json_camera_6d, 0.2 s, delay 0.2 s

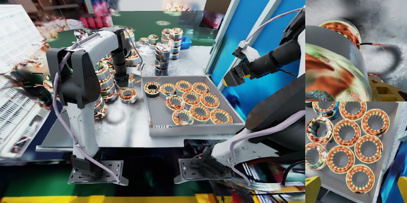R 335 -94 449, -23 24 94, 90 -33 30, 94. L -155 -92 606, -1 66 75, 15 74 -65, 25. Camera 567, 1 -64 -77
{"right": {"position": [0.335, -0.094, 0.449], "rotation": [-0.382, -0.914, 0.138, 0.896, -0.329, 0.299], "gripper": 0.094}, "left": {"position": [-0.155, -0.092, 0.606], "rotation": [0.988, -0.107, 0.110, 0.153, 0.744, -0.651], "gripper": 0.025}}

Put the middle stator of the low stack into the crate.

{"right": {"position": [0.335, -0.094, 0.449], "rotation": [-0.382, -0.914, 0.137, 0.895, -0.330, 0.299], "gripper": 0.094}, "left": {"position": [-0.103, -0.092, 0.579], "rotation": [0.988, -0.116, 0.099, 0.153, 0.742, -0.653], "gripper": 0.000}}
